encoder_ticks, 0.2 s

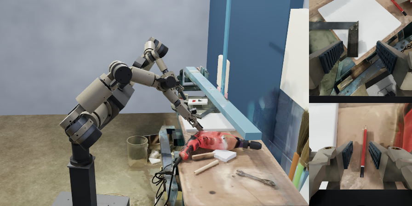R joints 89 111 105 61 -23 31 37, 717 -113 45, 66 6 -75, 9 -100 1, 29. L joints -102 78 14 -108 -108 59 -68, 605 138 109, 54 -29 -79, -48 -88 0, 57. Base. Camera 692 -1762 782, -12 93 -34, 99 13 0
3057,3313,3246,2740,1789,2406,2466,29,887,2931,2204,815,823,2715,1276,57,0,0,2048

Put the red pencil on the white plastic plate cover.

3054,3319,3238,2738,1790,2404,2475,30,887,2931,2204,815,823,2715,1276,58,0,0,2048
